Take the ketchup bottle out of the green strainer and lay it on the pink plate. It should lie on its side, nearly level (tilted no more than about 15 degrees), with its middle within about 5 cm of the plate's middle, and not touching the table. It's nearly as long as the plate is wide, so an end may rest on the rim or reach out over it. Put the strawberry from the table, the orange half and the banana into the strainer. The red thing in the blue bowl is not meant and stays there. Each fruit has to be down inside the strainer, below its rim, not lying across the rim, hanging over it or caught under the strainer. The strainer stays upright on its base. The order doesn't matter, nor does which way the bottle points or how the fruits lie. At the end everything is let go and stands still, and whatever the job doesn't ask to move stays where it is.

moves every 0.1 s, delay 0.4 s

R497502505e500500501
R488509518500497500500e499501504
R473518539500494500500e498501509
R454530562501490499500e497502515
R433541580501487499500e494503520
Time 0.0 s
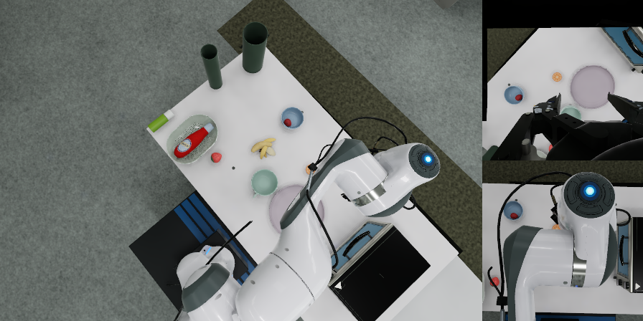C583 R586731258496600496498496400088e496641187

R412550590501485499500e491504524
R392556592501483499500e487505527
R421541563501488499500e490503519
R410543557502488499500e486504519
R395546553502486499500e482504520
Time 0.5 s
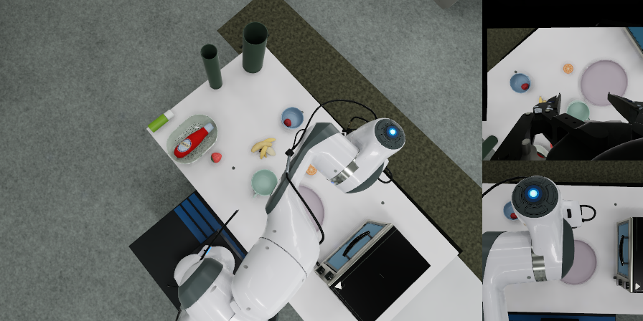C583 R563743283497600495515496401088e494642192

R367555553502482499500e475505523
R395542537502487499500e480504517
R387545527502486499500e476504517
R384545515502486499500e474504515
R370549507502484500500e468505514
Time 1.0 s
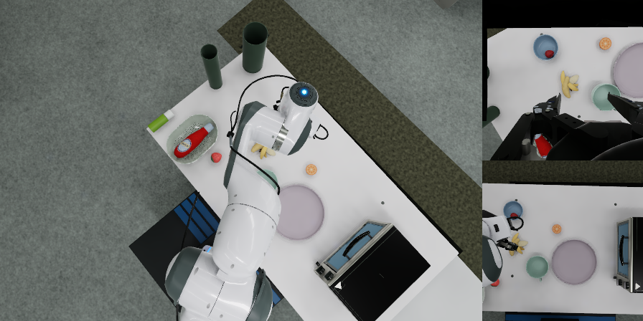C583 R526760305499600496534497406088e489643200

R403536501502489500500e476504510
R407535493502489500500e475504508
R417532488502490500500e476504506
R418531483502490500500e475504505
R427527482501491500500e477503503
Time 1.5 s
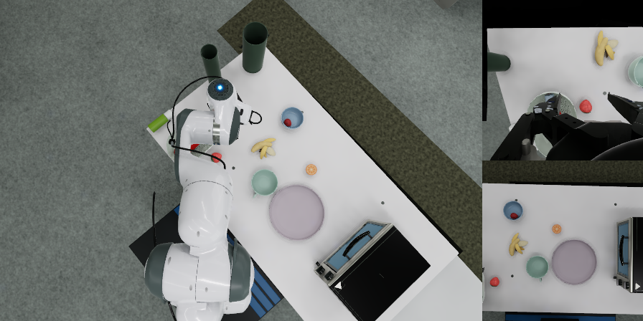C583 R474779311500600498555498417088e478645207

R450519485501494500500e483502502
R477510493e491501500
R496503499
R505500502
R505499503
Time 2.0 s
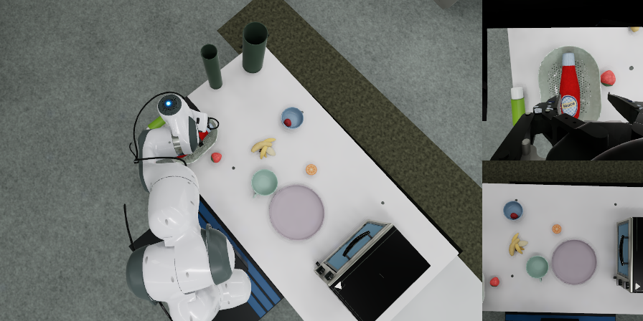C583 R446789305500600499566499425088e471647209

R502499502
hold
hold
hold
hold
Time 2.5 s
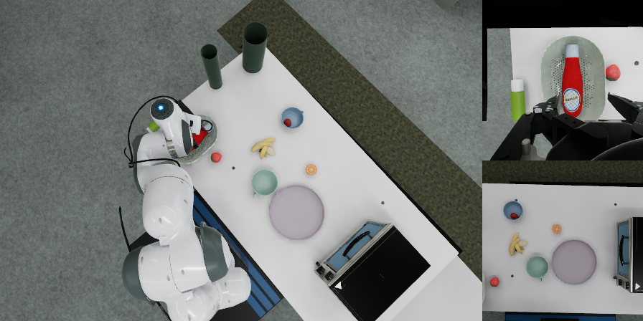C583 R445790305501600499566499425088e469647209

hold
hold
hold
hold
R498508500
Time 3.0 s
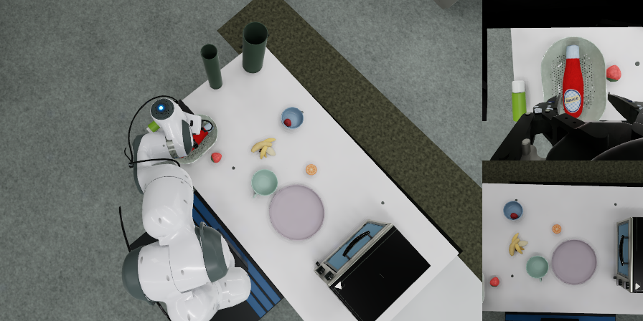C583 R445790305500600500566499425088e469647209

R495517501
R492529502
R489540504
R490548505
R492552505
R495552505
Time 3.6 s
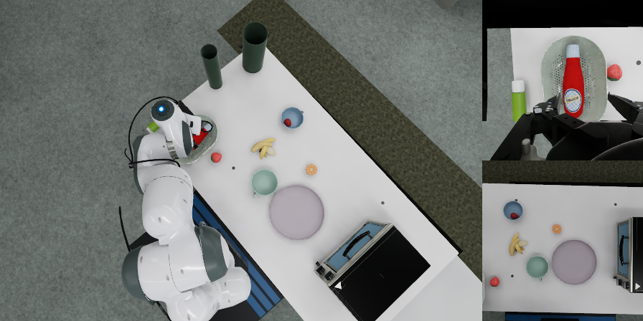C583 R444792305500600500566500425088e468648211

R497551506
R497544507
R497538507
R497530508
R497525509
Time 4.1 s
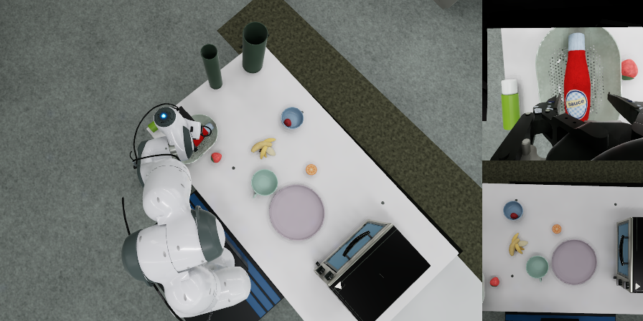C583 R442809304500600500566500425088e465654219

R497517509
R497511508
R498507508
R498504507
R498504507
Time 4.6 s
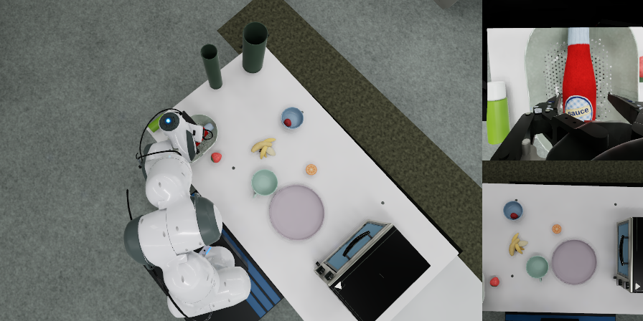C583 R442819304500600500566500425088e464659225

R498504506
R498504505500499500460
R499504503500499500460
R499503501499499500460
R500501500500499500460
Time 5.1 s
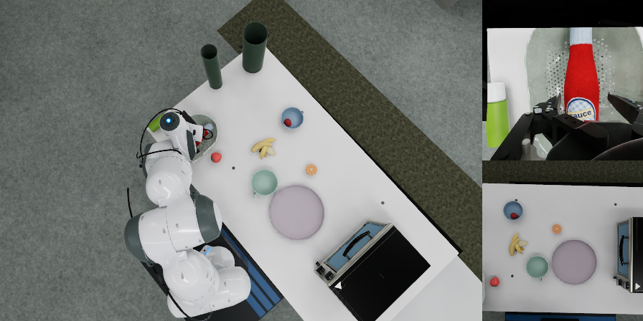C583 R442820305500600500566500425088e463660226

R500500499500499500460
R500500498499499500460
R500500497499499500460
R500500497499499500460
R500500497499499500460
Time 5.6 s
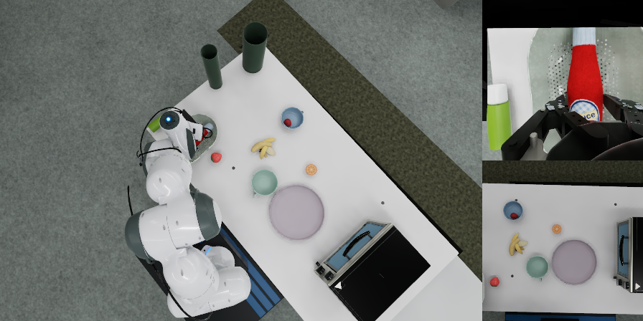C583 R441821307500600500566500425062e463661227

R500500497
R501500497
R501500498
R501500498
R501494498
R501487498
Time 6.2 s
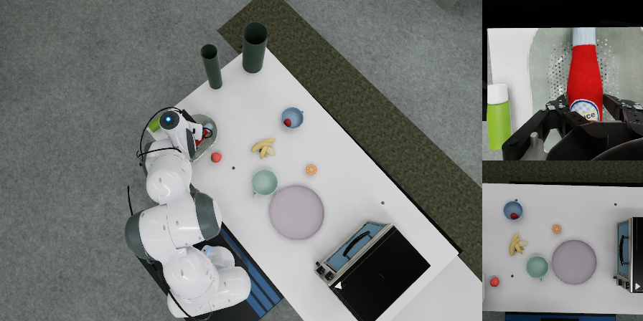C583 R441821307500600500566500425061e463661227

R501476498
R501465499
R502460501
R502458502
R503468501
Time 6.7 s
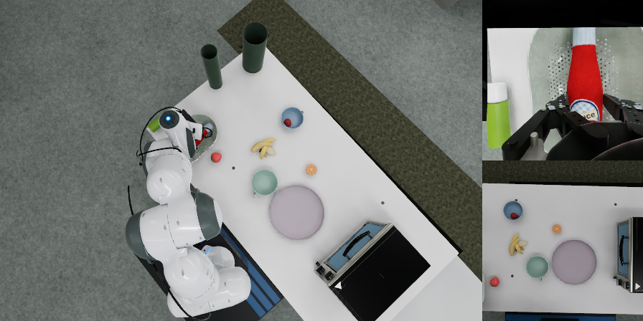C583 R441820306500600498566499425061e464660226

R503478499
R503487498
R503491497
R503492497
R502492498
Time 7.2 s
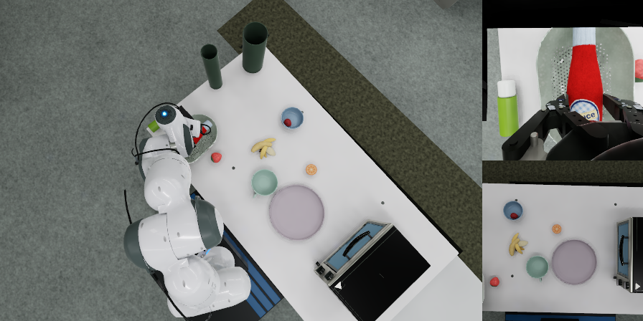C583 R441811307500600498566499425061e465657223

R502492499
R502493499
R501495499
R501498500
hold
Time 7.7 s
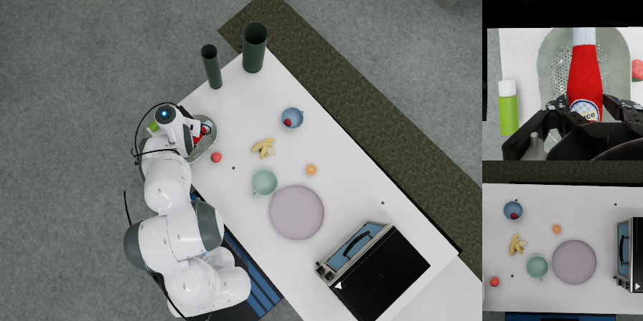C583 R441810306500600499566499425061e465656222

R500502501
R500502502
R500502502
R500502503
R500502503
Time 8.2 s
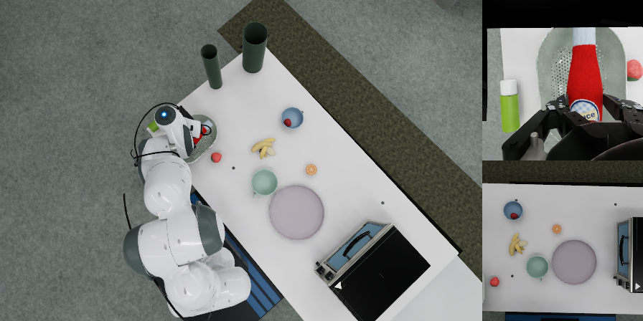C583 R442808306500600499566499425061e466654219

R500502503
R500502503
R500502503
R500492502
R501482501
R506470497
R512459491
R522457481
R529459472
R535467465
R538474460
R539482458
R539487457
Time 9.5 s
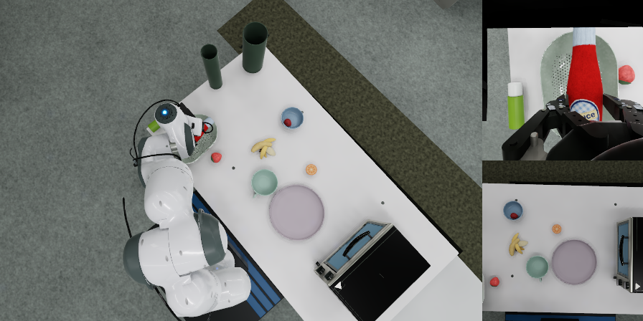C583 R446798306500600501566501425061e468650214

R538490458
R537492460
R536493462
R536494464
R536494465
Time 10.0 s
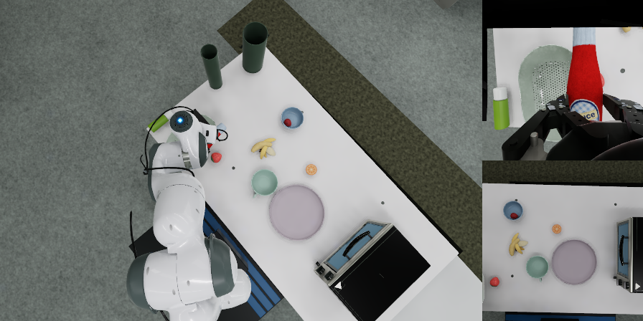C583 R463793294501600499566499425061e474643202

R536494466
R536494467
R536494467
R536494468
R537494468
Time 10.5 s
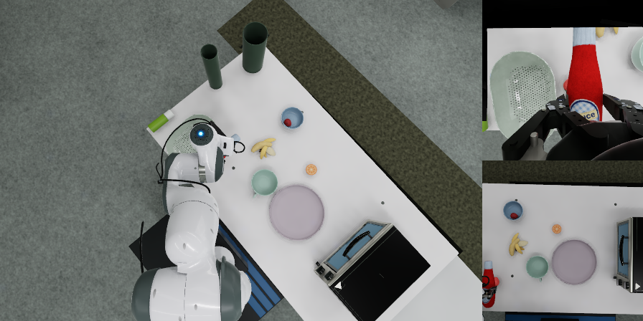C583 R477792284501600498566498425061e478640194

R538494468
R539494468
R539494468
R538495469
R538495469
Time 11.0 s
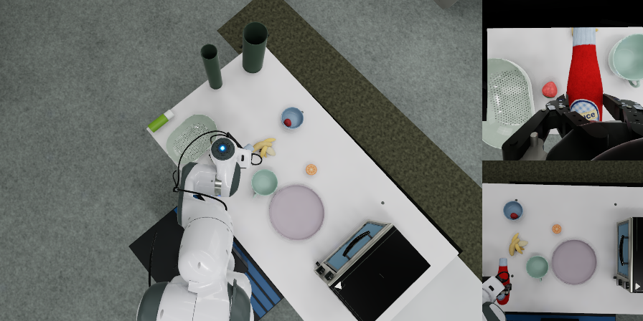C583 R491792273499600498566499425061e481639186

R538495470
R538495470
R538495470
R538495470
R537495471
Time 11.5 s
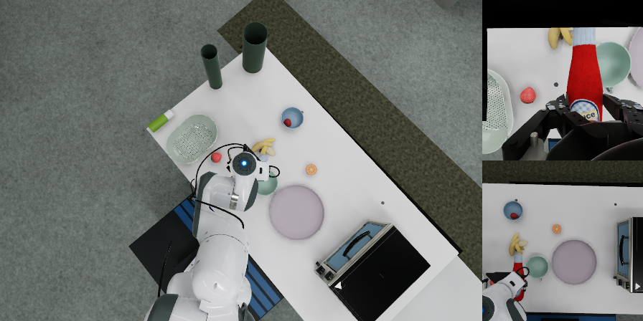C583 R507792263499600498566499425061e484638178

R537496471
R537496471
R538496471
R538496471
R538496471
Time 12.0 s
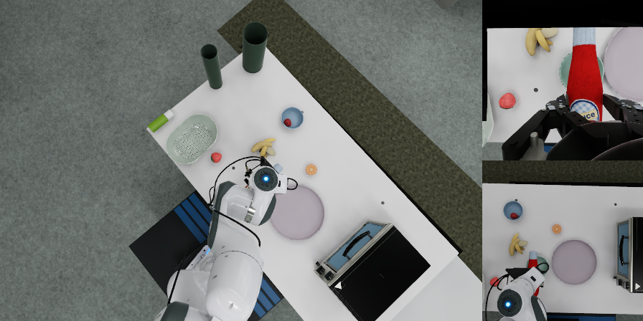C583 R523792251499600498566499425061e486637172

R538496471
R538496471
R538496472
R540497473
R541499474
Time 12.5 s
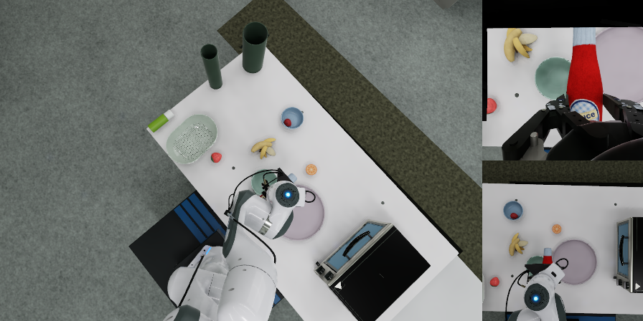C583 R537792241499600499566500425061e487638168

R542504475
R543510475
R541519476
R539527478
R532536484
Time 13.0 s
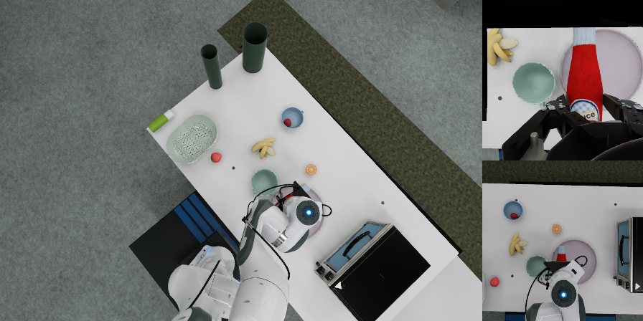C583 R550792231499600500566501425061e489638167

R527543487
R520545493
R515544497497499498490
R512538500497499498490
R509527502497499498490
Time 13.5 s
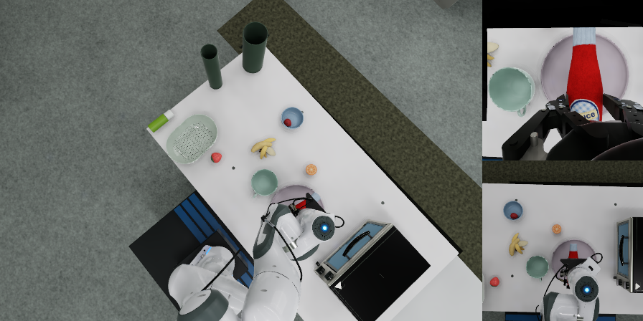C583 R561800223498600502566503425061e494639177

R508522502
R508517503
R507515503
R506514503
R506511503
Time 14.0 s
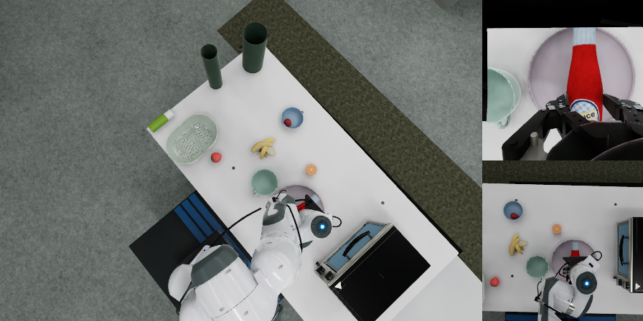C583 R563814221500600499567499426061e500644195

R505510504
R505510504
R505511505
R505511504
R505508504
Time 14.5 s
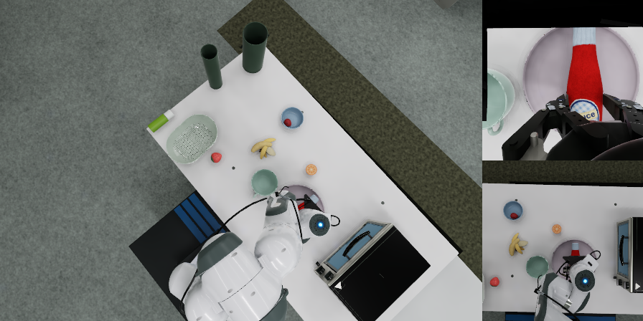C583 R564817221500600499567499426061e502646200

R504506504
R504503505
R504502505
R504501505501501500522
R504501505501502500522
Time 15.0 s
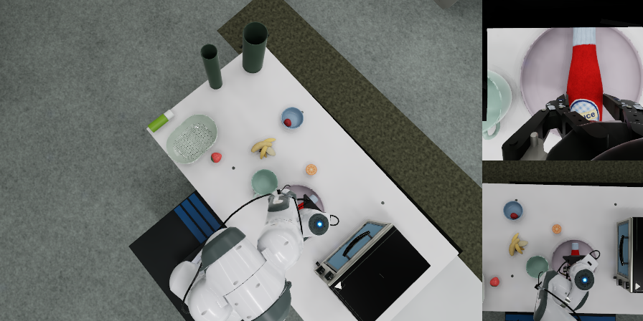C583 R564820221500600499567499426061e504648203

R503501504501501500522
R502502502501501500515
R500502501500500500506
hold
hold
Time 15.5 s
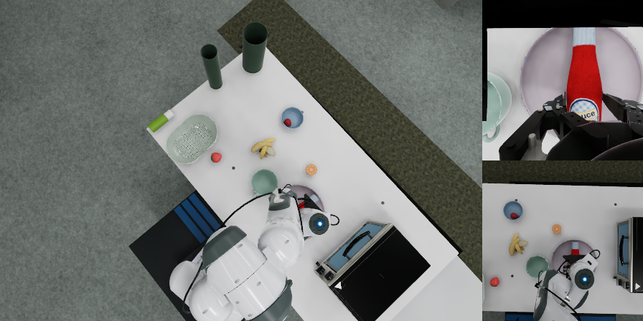C583 R565820222500600499567499425077e505649203

hold
hold
hold
hold
hold
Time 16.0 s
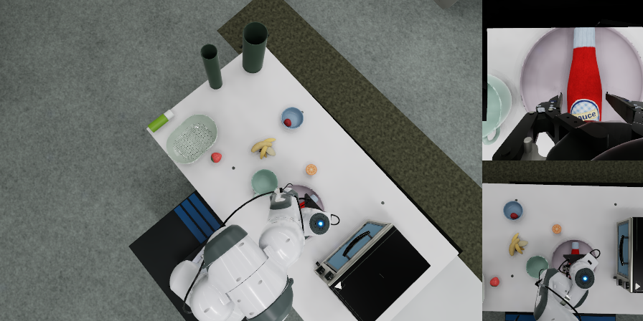C583 R565821222500600500567500426083e504648203

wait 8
R500490498
R500481498
R499468499
R495457501
R487450506503502503471
R481448510503502504471
R474453519504503504473
R470458525504504504485
R467467531503506504494
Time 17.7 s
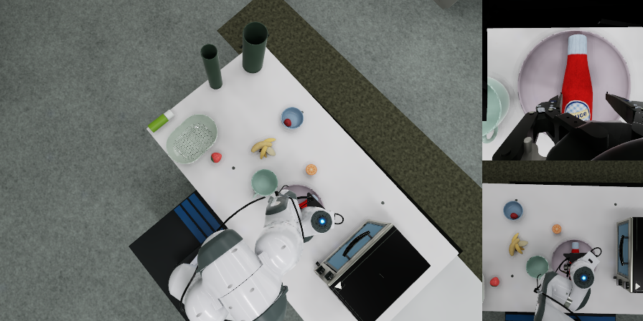C583 R569812222504600497568495426081e501645198

R467475534502508504500
R467482535501509503500
R468488536499509503500
R470491535498510502500
R473493536498510502500
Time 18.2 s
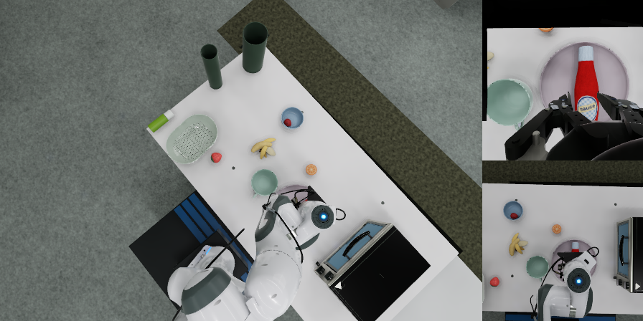C583 R561798233502600501563499422054e495640183

R475495536498510502500
R477496536498510502500
R477499537498511502500
R477500537497511502500
R476501538497511503500
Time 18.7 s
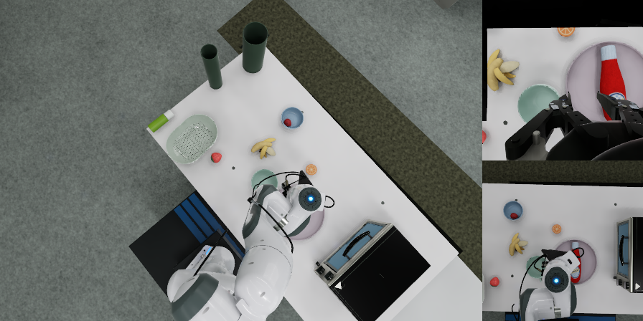C583 R551796247502600502555500417053e492639183

R477501538497511503500
R477501538497511503500
R477501538497511502500
R477501539497511502500
R476501539497511502500
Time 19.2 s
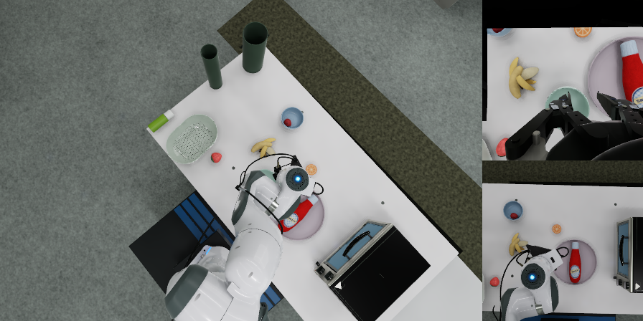C583 R543795261502600502545501411053e490640189

R476502539497511503500
R477502539497511503500
R477503539497511502500
R477503540497512502500
R476505540497512502500
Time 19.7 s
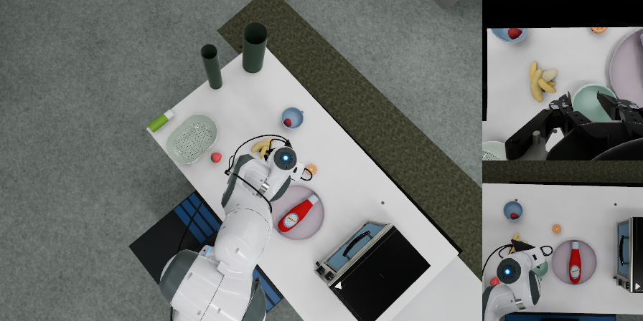C583 R534795276502600502534501406053e487642198

R477506538497511503500
R483506527497508503500
R486508523497507503500
R488508519497506502500
R487508518497506502500
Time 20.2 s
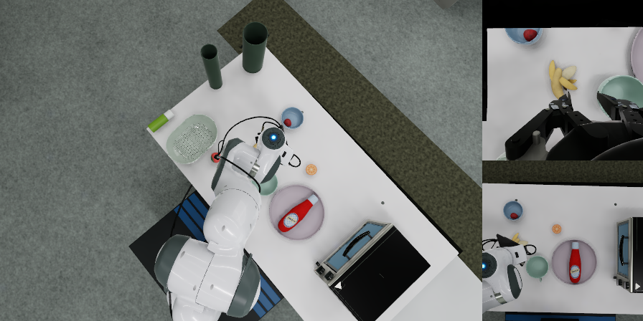C583 R526796291502600502523502403053e484645206

R487507516497505503500
R489506512497504503500
R491507508497503503500
R493507505498503503500
R493508504498502503500
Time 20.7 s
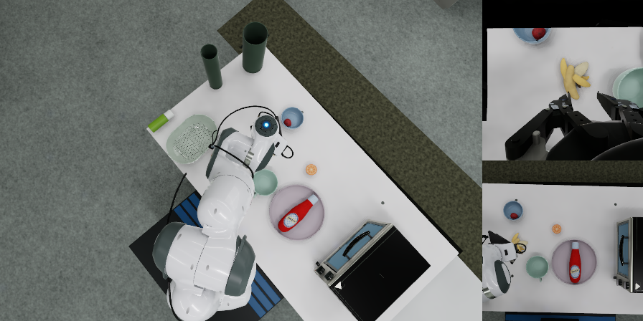C583 R522799299503600502517501401053e482649213

R493508504498502503500
R493509505498502503500
R494508506498502502500
R495506505499502502500
R496504504499502502500
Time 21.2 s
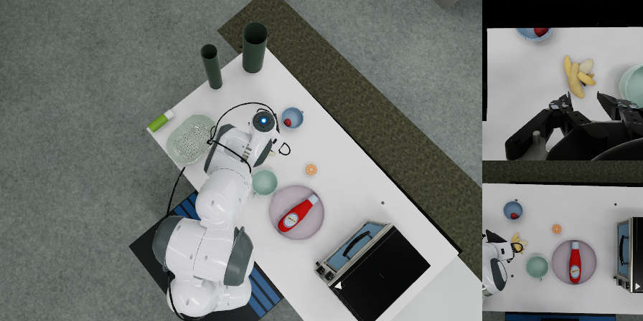C583 R521801301502600501516501401053e482651216

R496502503499502502500
R496501503499502502500
R496500503499502502500
R496500502499502502500
R496500501
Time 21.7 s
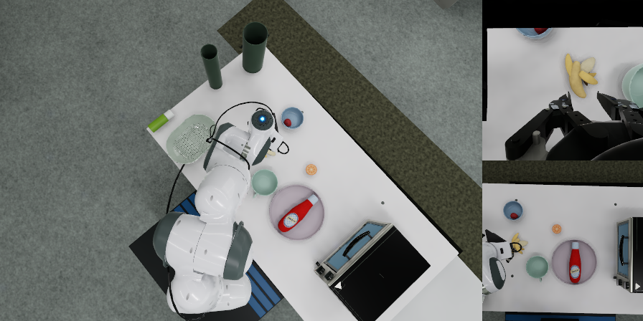C583 R520803302502600500516500401053e481652218

R497500499
R498500499
hold
hold
hold
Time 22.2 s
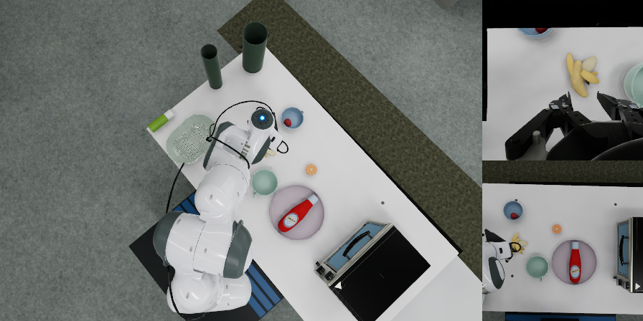C583 R519803303501600500514500401053e481652219

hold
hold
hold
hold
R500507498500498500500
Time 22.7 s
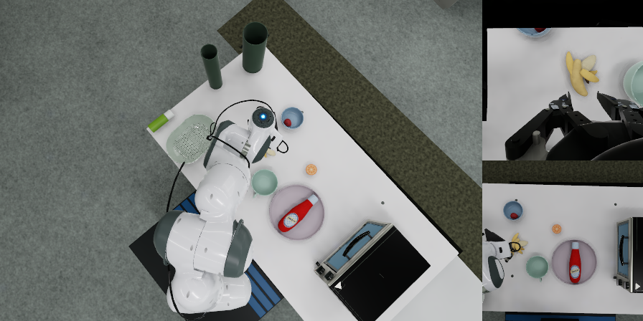C583 R519803303501600499514499401053e482653220

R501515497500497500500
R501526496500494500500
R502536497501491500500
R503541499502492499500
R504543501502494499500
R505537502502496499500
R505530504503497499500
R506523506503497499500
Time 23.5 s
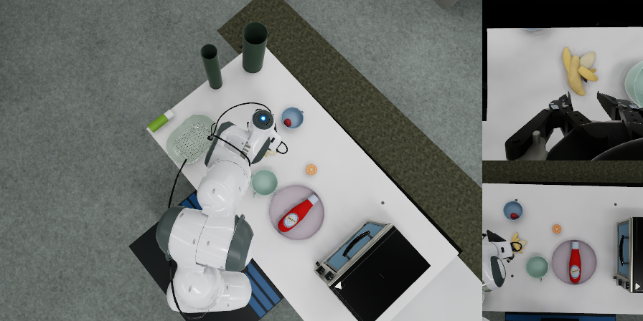C583 R518813301499600497519498402053e483656224

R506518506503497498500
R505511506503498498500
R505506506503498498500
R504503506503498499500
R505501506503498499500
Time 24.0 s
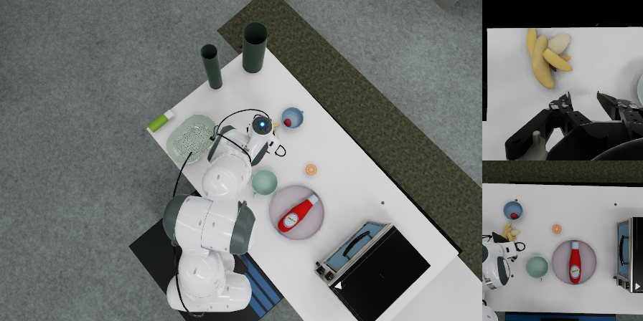C583 R518823300499600497520498402053e484661229

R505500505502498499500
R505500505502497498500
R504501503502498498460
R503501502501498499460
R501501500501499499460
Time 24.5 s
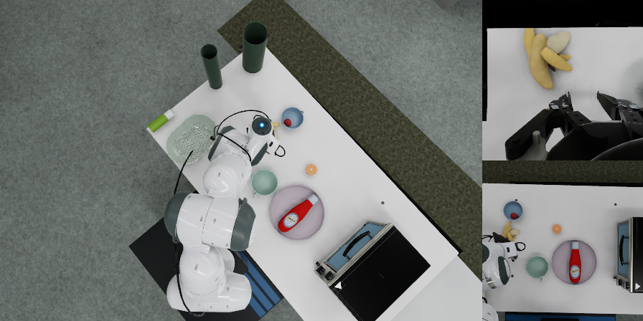C583 R518824301499600498520498402053e484663230

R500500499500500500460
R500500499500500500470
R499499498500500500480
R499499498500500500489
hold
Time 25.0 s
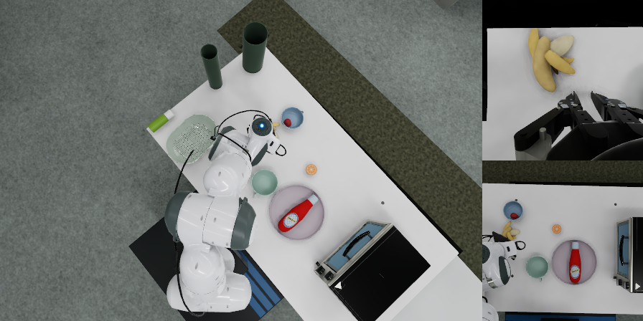C583 R519825302500600500522500402020e484663230

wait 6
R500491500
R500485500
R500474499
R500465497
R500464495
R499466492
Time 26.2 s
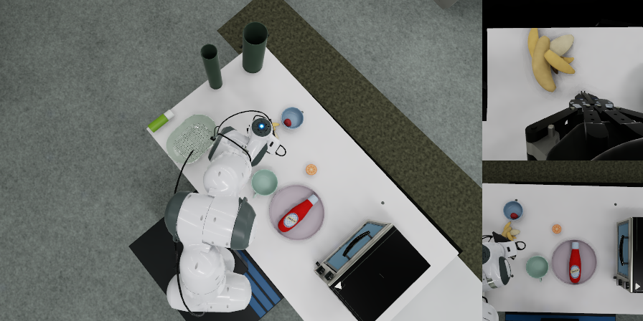C583 R519824302500600500522500402000e484662229

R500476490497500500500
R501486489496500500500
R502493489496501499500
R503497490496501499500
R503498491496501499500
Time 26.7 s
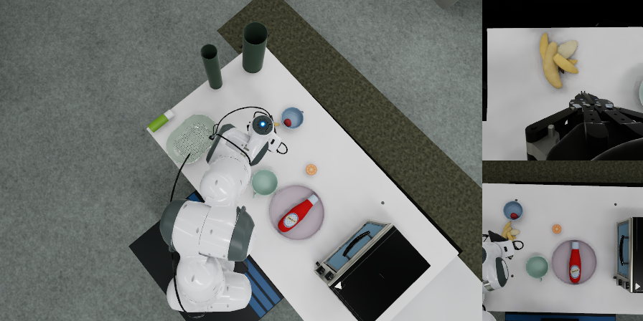C583 R518814304499600503522503403000e483658225

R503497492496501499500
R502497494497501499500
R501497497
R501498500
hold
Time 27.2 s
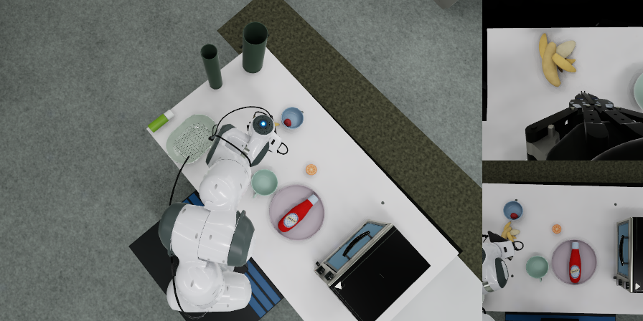C583 R518813302500600501522501402000e483656223

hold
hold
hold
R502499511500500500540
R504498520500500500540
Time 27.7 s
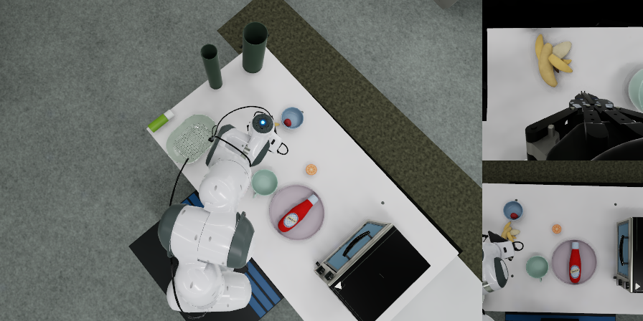C583 R519812301500600500521500402000e483656223

R507497533500501500540
R510499542500501500540
R513504547500501499532
R515509550499501499522
R514526540499501499513
R511541530
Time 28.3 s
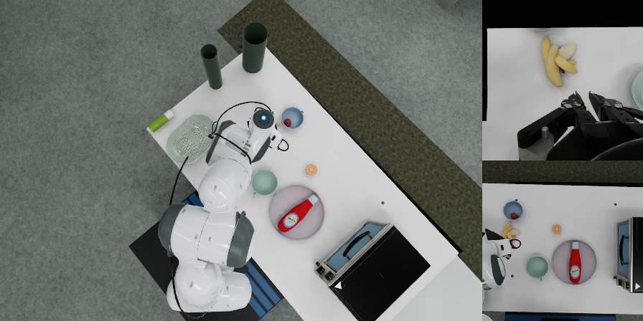C583 R519809307499600500521500402031e483657225

R508548519
R503548512
R501540512
R500533513503501502500
R499523514504501502500
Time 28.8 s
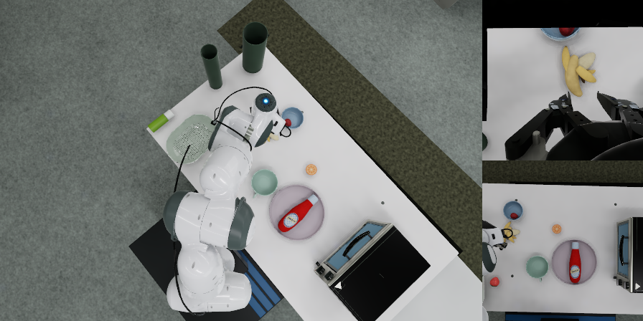C583 R523813318502600498520498402054e483665232

R499517514504502502500
R498512513504502502500
R498510512504502503500
R497510511504501503500
R497510511504501503500
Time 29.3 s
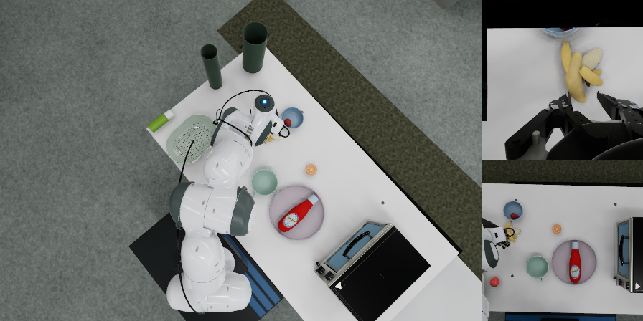C583 R523822318502600496521496402054e484671237

R499510509503500502460
R500507506502499501460
R500504504501499500460
R499501502500499500460
R499499501500499500470
